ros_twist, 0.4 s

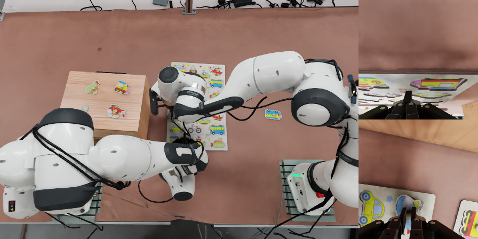R 319 87 38, -2 1 -100, 99 11 -2, 12. L 202 32 20, 78 -2 -62, 2 100 -1, 0. Camera -52 39 1041, 31 2 -95, 0 -100 -2

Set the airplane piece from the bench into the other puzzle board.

right_twist: {linear: {x: -0.001, y: -0.001, z: 0.000}, angular: {x: 0.00, y: 0.00, z: 0.00}}
right_gripper: {position: 0.000}
left_twist: {linear: {x: 0.000, y: 0.000, z: 0.001}, angular: {x: 0.00, y: 0.00, z: 0.00}}
left_gripper: {position: 0.000}
